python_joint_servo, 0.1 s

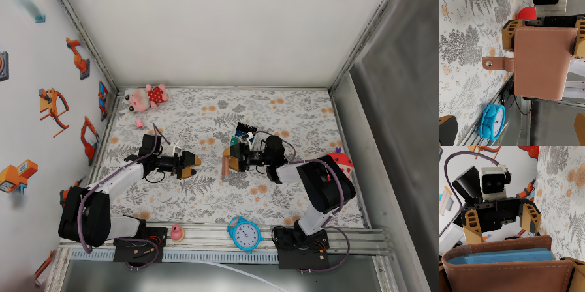R joints 24 100 33 58 -66 81, 264 -22 157, -1 100 -6, 2 -6 -100, 78. L joints -13 78 38 -17 68 -34, 228 94 152, 1 -96 -29, 0 -29 96, 88. Camera -118 -12 946, 48 2 -87, 2 -100 -1
right.servo_j([0.415, 1.741, 0.577, 1.020, -1.159, 1.411])
right.gripper.move(0.078)
left.servo_j([-0.228, 1.361, 0.662, -0.292, 1.182, -0.599])
left.gripper.move(0.088)

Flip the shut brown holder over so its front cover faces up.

right.servo_j([0.379, 1.584, 0.563, 0.562, -1.154, 1.158])
right.gripper.move(0.073)
left.servo_j([-0.192, 1.350, 0.744, -0.639, 1.067, -0.368])
left.gripper.move(0.080)
